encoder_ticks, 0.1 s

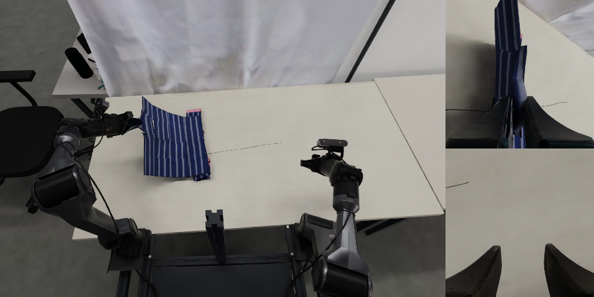R joints -19 45 -32 8 45 -13, 208 -358 176, 59 -11 -80, -19 -98 -1, 36. L joints 24 92 -60 -60 61 40, 373 287 230, 53 -60 -60, -1 -71 70, 12. Camera -175 -18 939, 51 0 -86, -4 -100 -2
1831,2565,1688,2145,2558,1896,36,2324,3095,1364,1369,2737,2508,12

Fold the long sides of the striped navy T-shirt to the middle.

1831,2565,1688,2145,2558,1896,36,2370,3159,1380,1370,2746,2598,0
